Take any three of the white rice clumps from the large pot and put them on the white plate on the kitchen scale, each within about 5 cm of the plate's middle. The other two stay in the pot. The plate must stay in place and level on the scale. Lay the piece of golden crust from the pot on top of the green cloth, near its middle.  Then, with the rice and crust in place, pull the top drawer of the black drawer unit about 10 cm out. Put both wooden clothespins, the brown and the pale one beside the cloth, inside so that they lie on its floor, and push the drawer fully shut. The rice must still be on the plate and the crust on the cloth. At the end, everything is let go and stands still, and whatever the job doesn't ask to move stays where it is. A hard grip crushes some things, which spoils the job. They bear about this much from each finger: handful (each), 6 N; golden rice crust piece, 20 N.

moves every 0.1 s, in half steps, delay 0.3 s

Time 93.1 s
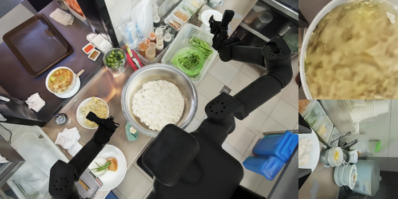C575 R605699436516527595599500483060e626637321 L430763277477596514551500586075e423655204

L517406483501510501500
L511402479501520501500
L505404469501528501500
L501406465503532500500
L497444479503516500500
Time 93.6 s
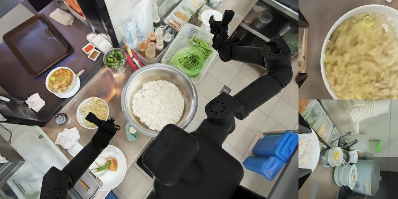C575 R605699436516527595599500483060e626637321 L434748272478597514557501582075e422647198

L492476497
hold
hold
hold
hold
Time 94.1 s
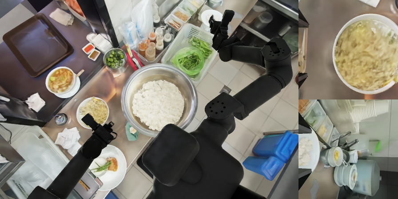C575 R605699436516527595599500483060e626637321 L434737268481596518568500574075e421638187

L497490479499516501500
L493480458499532501500
L486474448501536501500
L483472448503536500500
L486472448500534500500
L483470451500534500500
L486472451501536501500
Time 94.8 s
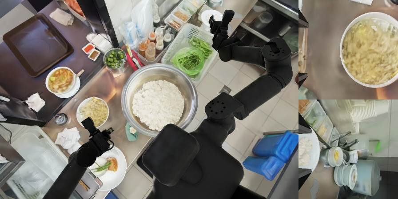C575 R605699436516527595599500483060e626637321 L433733257486596523585500553075e422634177

L485472449501534501500
L488472450500534500500
L486470451501534501500
L487472452503536500500
L489472451501536499500
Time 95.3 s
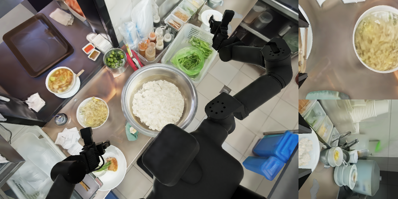C575 R605699436516527595599500483060e626637321 L430727244494597525598500521075e426632162

L487470452501534501500
L489470454501534501500
L490472455503536500500
L490476453503536500500
L493482453501534499500
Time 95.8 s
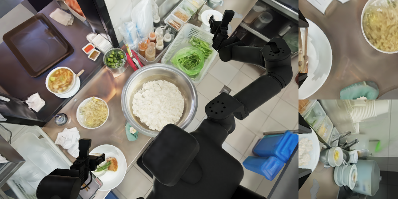C575 R605699436516527595599500483060e626637321 L427721230503597525599500487075e432636146

L494488460503530497500
L499494474503518497500
L495498464501516499500
L485496447500522500500
L484506437502522496500
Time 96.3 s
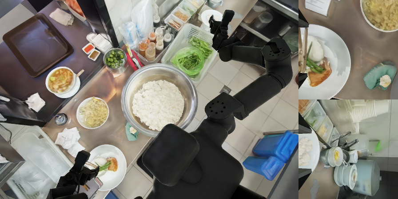C575 R605699436516527595599500483060e626637321 L424717219511596524592500460075e443651131

L476510433501522499500
L471516434501522499500
L473520436500524497500
L479540455499514499500
L487558477
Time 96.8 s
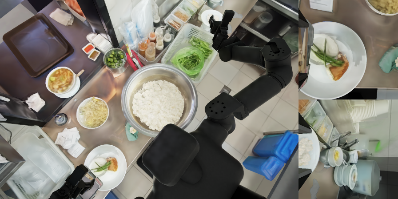C575 R605699436516527595599500483060e626637321 L419717205516596522579501438075e455663122

L499554490
L502542493
L502536496
L502536496
L501534499
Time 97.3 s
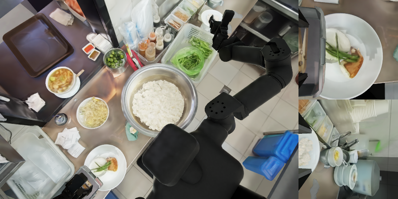C575 R605699436516527595599500483060e626637321 L416728199518596521575501434075e459665121

L501532499
L501518499499500499514
L500506497499500499507e501508501
Le503508500
hold
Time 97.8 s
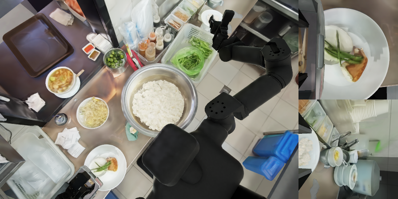C575 R605699436516527595599500483060e626637321 L416735199518596520575500434077e458664121

hold
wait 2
L500470500
L500438500
L496422504
L496422504
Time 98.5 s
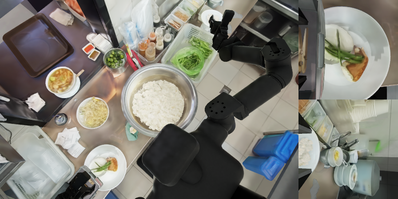C575 R605699436516527595599500483060e626637321 L416734198519596519575498434082e458665121

L497452503
L497484503
hold
hold
hold
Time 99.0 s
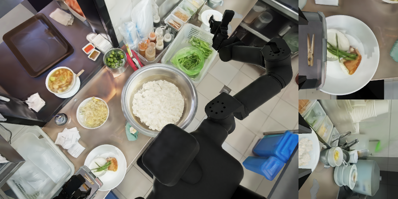C575 R605699436516527595599500483060e626637321 L416720199518596520575500434082e458665121

L517494522488500511477
L536490543476500521477
L552490556473506524461
L552494553473506524473
L544514544476506518471
L536530532479506516484
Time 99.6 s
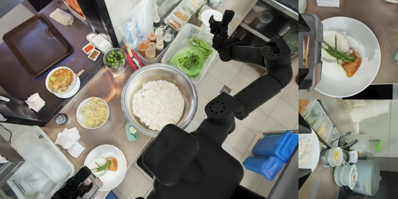C575 R605699436516527595599500483060e626637321 L421718205506600508577501436051e451659126

L515548508485504508491
L502558493493506501500
L487542477
L481518466
L470506463
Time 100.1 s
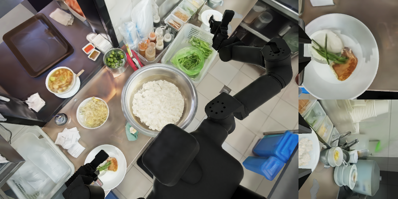C575 R605699436516527595599500483060e626637321 L426726212494600495575501434023e436646138

L464504460
L462502457
L463502455
L460500455
L459502456
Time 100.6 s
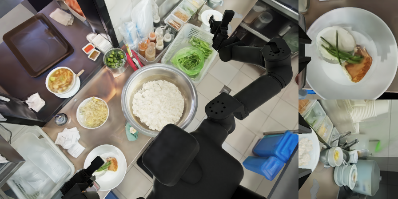C575 R605699436516527595599500483060e626637321 L419729202495600493574499433023e444654130

L459502456
L460500455
L471500467
L483500481
L488500487
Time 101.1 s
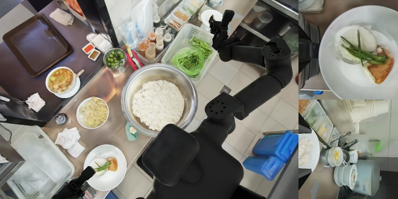C575 R605699436516527595599500483060e626637321 L409729192495600494574500433023e454661123

L488500487
L505490506
L524482527
L529468536499502501519
L528462531497502503519
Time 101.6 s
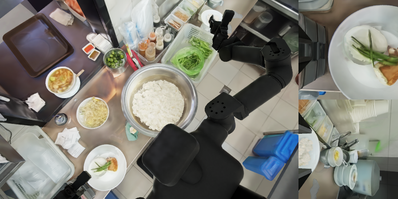C575 R605699436516527595599500483060e626637321 L407728189495600494575500434023e456662122

L524456530498502504529
L521454530498502504520
L510470518498502504512e481476509
L502488509e490484504
hold
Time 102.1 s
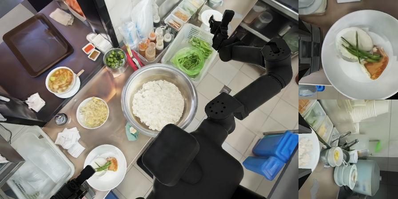C575 R605699436516527595599500483060e626637321 L414719196494599492575499434055e452659124

hold
hold
hold
hold
hold
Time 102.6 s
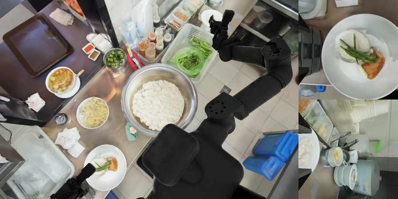C575 R605699436516527595599500483060e626637321 L414717198492599492575500434058e450657125

hold
hold
hold
hold
hold
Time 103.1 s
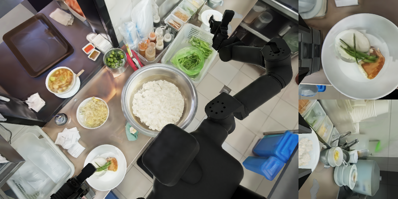C575 R605699436516527595599500483060e626637321 L414717198492599492575500433058e450657125

hold
hold
hold
hold
hold
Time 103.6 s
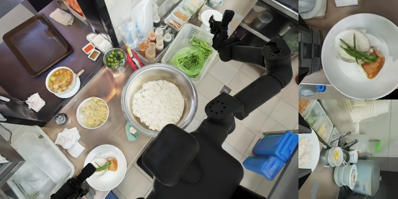C575 R605699436516527595599500483060e626637321 L414717198492599492575500433058e450657125

done
